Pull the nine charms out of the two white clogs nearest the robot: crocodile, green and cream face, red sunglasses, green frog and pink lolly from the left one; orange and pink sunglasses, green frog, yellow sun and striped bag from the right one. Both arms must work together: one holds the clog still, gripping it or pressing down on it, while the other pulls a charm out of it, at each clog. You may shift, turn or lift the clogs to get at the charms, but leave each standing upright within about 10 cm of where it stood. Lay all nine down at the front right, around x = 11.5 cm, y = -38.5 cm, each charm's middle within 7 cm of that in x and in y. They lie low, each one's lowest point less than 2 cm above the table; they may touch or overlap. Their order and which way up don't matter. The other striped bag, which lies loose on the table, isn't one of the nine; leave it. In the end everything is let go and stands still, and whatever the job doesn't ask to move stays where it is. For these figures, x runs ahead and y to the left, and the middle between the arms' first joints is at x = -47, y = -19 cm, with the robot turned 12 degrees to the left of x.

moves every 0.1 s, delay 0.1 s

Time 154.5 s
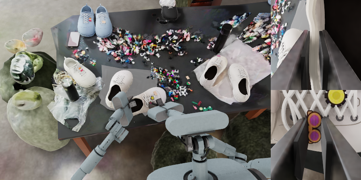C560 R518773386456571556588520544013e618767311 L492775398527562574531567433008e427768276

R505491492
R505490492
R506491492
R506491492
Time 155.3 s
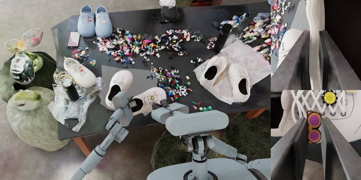C560 R522766381456571556588520543013e619768311 L492775398527562574531567433008e427768276

hold
R506506504499502499490e502500500
R523520517496505496490e507500503
R547536531492509491490e514499508
R569548540488513488490e520498512
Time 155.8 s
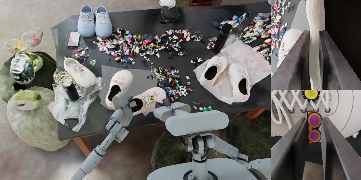C560 R533775388466577554592516535013e622768312 L492775398527562574531567433008e427768276

R586551543486516488490e524497513
R599550541484518489490e527496514
R605545533482519490490e528495514
R602537523483519492490e526494513
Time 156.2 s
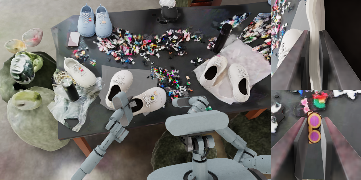C560 R568794403490591541599506511013e631766317 L492775398527562574531567433008e427768276

R592528514484518495490e525494511
R577520507486516498490e521494509
R557512503490512500490e516496506
R532506501494506500490e509497503
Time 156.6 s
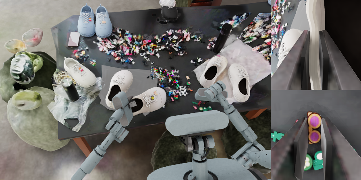C560 R605806408504598519599499485013e640764321 L492775398527562574531567433008e427768276

R512502501e503499502
hold
hold
hold
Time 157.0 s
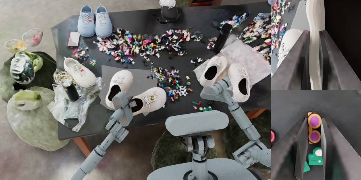C560 R611807408505599516598498482013e643763322 L492775398527562574531567433008e427768276

hold
R500499500501500500514
R500499500500500500509
R500494500500500500509
R500488501501500500505
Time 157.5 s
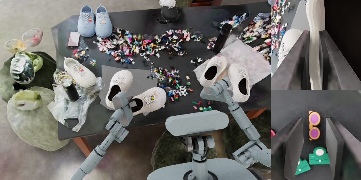C560 R611806408505599516598498482025e642763322 L492775398527562574531567433008e427768276

R499492500
hold
hold
hold
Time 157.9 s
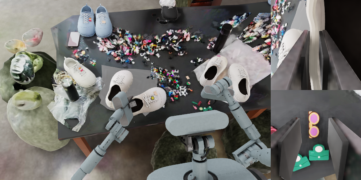C560 R611804408505599516598498482029e642762324 L492775398527562574531567433008e427768276

R488497503500498501500e497497506
R456488511499491506500e489488519
R418473517499483510500e479476535
R392459515500477512500e472465545
R381448507500474513500e469455549
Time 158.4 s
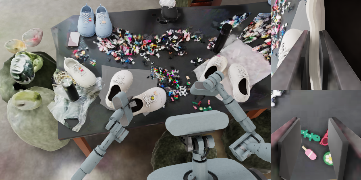C560 R585796412491599514600509500029e636755334 L492775398527562574531567433008e427768276

R386442496499474511500e467446548
R400442487499476508500e468443542
R419448482499480505500e471446533
R443460483499486503500e478456523
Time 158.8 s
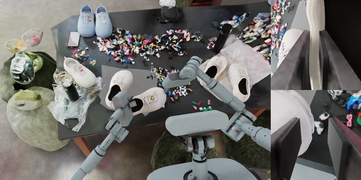C560 R539774409472596504590525535029e623734352 L492775398527562574531567433008e427768276

R469476490500492502500e488473513
R489490497501497500500e496490505
R499498500
hold
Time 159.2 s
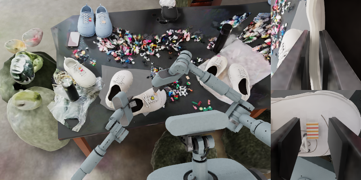C560 R527764405469595501585527545029e618723358 L492775398527562574531567433008e427768276

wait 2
R497505498
R496510497500499501500
R497511497
R498509498
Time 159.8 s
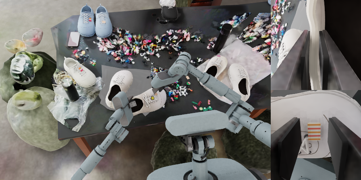C560 R525767404469595501585528545029e618724357 L492775398527562574531567433008e427768276

R497507499e506498503
R497507500e506497504
R500508501
R499507500
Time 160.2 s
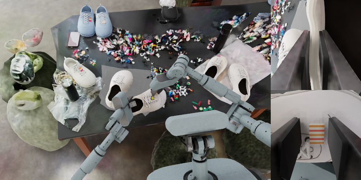C560 R524770404468595500584528546029e618725357 L492775398527562574531567433008e427768276

R499504500
R500501500501500500471
R500500500501500500471e504498502
R500501500500500500486e503497502
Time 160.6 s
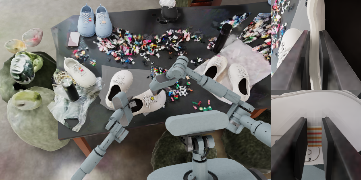C560 R524772404468595501584527546014e619725357 L491775398526562574531567433008e427768276

R501500501500500500486
R500500500500500500486
R501497500
R502493500
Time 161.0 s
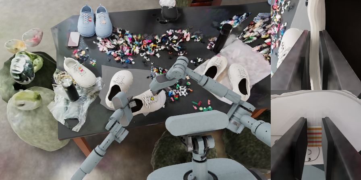C560 R524772404468595501584527546014e619724358 L491775398526562574531567433008e427768276

R504490499
R505488500
R504488500
R502493500
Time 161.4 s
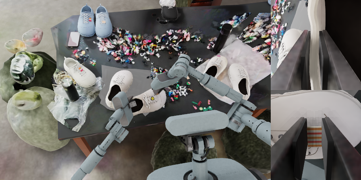C560 R526768404469595501584527546014e620723358 L492775398527562574531567433008e427768276

R500498501
hold
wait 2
R521514507499504498490e511507498
R575549520495513492490e538526492
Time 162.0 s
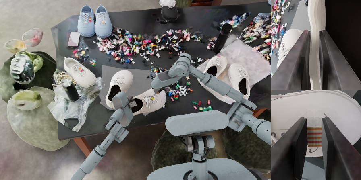C560 R527767404469595502585527545014e623724358 L492775398527562574531567433008e427768276

R635584525492522484490e565541482
R590555513495515489490e543526487
R599553502494515488490e546524482
R637563497493519483490e561528473
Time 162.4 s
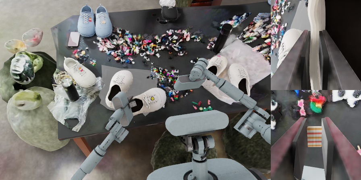C560 R569792412486599499597514521014e641735353 L492775398527562574531567433008e427768276

R612549492495515486490e550520476
R542517495498506495490e520507490
R508503499
hold
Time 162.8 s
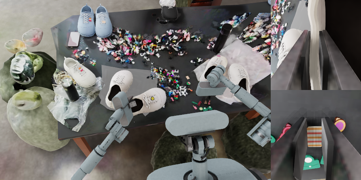C560 R604808410501600494600499504014e657742346 L492775398527562574531567433008e427768276

hold
hold
R500500500500500500514
R500500500500500500509
R500494500500500500514
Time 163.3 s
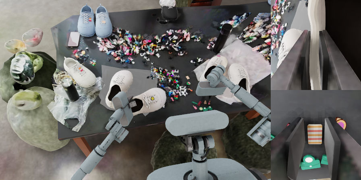C560 R604808410501600494600499504023e657742346 L492775398527562574531567433008e427768276

R500488500500500500510
R499492500
hold
hold
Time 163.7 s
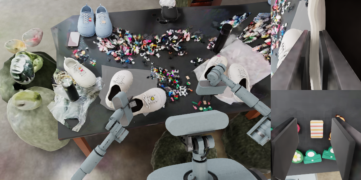C560 R604805410501600494600499505035e655741347 L492775398527562574531567433008e427768276

hold
R475493500503496502500e491501501
R412468498511488510500e467502505
R349436485518480519500e443500507
R402455486511486512500e462499505
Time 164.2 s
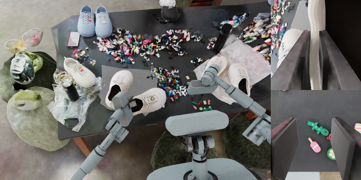C560 R569791408486599508597512521035e645741348 L492775398527562574531567433008e427768276

R401444473512485514500e459496503
R371418455516482520500e446494501
R401430456511485517500e455494500
R464471481504494507500e483497499
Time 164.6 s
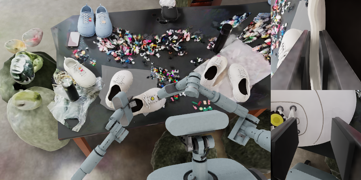C560 R525763393460590519585528546035e628740349 L492775398527562574531567433008e427768276

R494495496
hold
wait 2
R498506502
R496512503
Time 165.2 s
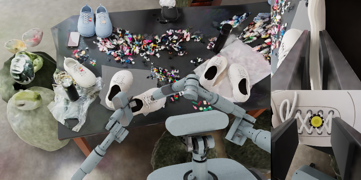C560 R524762392459589520584528546035e625740349 L492775398527562574531567433008e427768276

R496513502500501500500
R496511502
R497510502500501501500
R498508501
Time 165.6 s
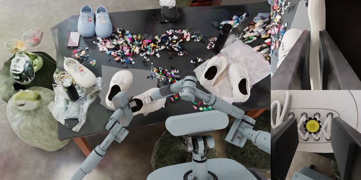C560 R522768394459589520585529545035e625741348 L492775398527562574531567433008e427768276

R498508501
R497507502
R497507502
R497506501e495504495
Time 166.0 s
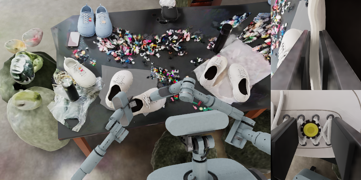C560 R521770395459589520585529544035e625742347 L492775398527562574531567433008e427768276

R498503500e495504496
R499501499500500500465
R500501500500500500465
R499500500500500500481
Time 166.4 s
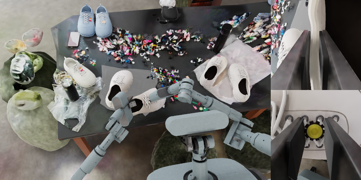C560 R520771394459589520585529545020e623743345 L491775398526562574531567433008e427768276

R500500500500500500481
R500500500500500500481
R501497499
R503494498
R504490498
R505488498
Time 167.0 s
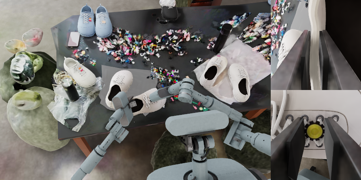C560 R521770394459589520585529545020e623743346 L492775398527562574531567433008e427768276

R505488498
R503494499
hold
hold
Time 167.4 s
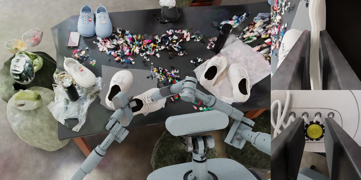C560 R523767393459589520585529545020e624743346 L492775398527562574531567433008e427768276

hold
R515508509499504498490e504504497
R557531529494514493490e515515489
R606559540488524488490e527526478
R642578531484530484490e534532470
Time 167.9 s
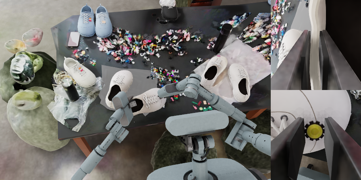C560 R540776402469593520592525530020e628746343 L492775398527562574531567433008e427768276

R653580509482531482490e535531466
R634566489483526485490e530524469
R585540484488516491490e519515479
R532515492495506496490e507505492
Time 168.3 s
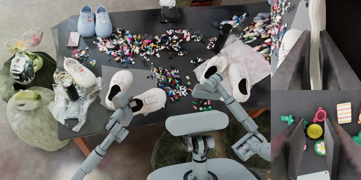C560 R603807403499600501599501484020e641758331 L492775398527562574531567433008e427768276

R504502499
hold
hold
hold
R500500500500500500514
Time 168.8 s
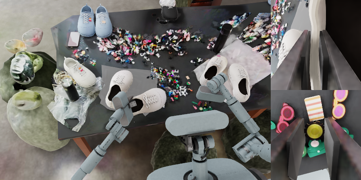C560 R603808403500600500599500483020e643759330 L492775398527562574531567433008e427768276

R500500500500500500510
R500494500500500500534
R500488499500500500528
R500492500501500500513
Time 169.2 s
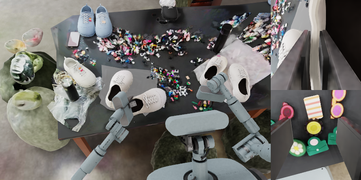C560 R604806403500600500599500484054e643758330 L492775398527562574531567433008e427768276

hold
hold
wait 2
R500490513e497490513
R499465541e490468538
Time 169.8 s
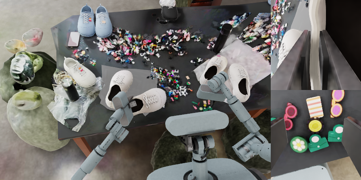C560 R603803405500600500599500483060e641754334 L492775398527562574531567433008e427768276

R498444559e486450554
R498450547e489456542
R499476520e495480517
R500495503
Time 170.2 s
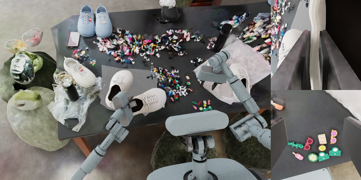C560 R603786423500600502599500483060e638742348 L492775398527562574531567433008e427768276

hold
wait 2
L499505501497500500493e500499504
L496520501491500498493e497496509
L492532501485500496493e493493513
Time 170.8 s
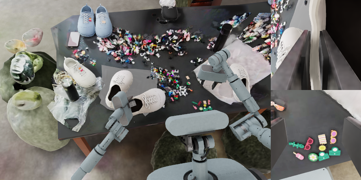C560 R603785423500600502599500483060e638741348 L491777398527564572531565430008e427768277

L489536499482499494493e491490516
L489531498482499493493e491490516
L490523497485500494493e492490514
L494511499491500495493e495494509
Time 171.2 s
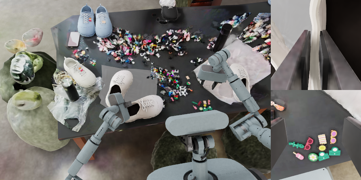C560 R603785423500600502599500483060e638741348 L487793396534579551537538415008e424764283

L497504500497499498493e498498504
hold
hold
hold
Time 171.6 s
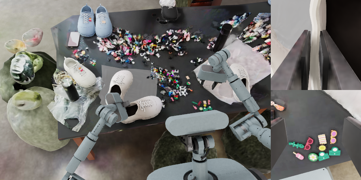C560 R603785423500600502599500483060e638741348 L486794396535580549538535415008e422763285

hold
L501505502
L500511504
L500508502
L500505500e511505497
L500505500e513506496
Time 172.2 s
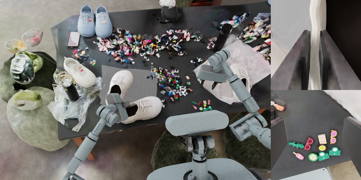C560 R603785423500600502599500483060e638741348 L486797397535580549538535415008e423763284

L501505500
L500505500
L500503500500501500514
L500501500500501501511e505502500
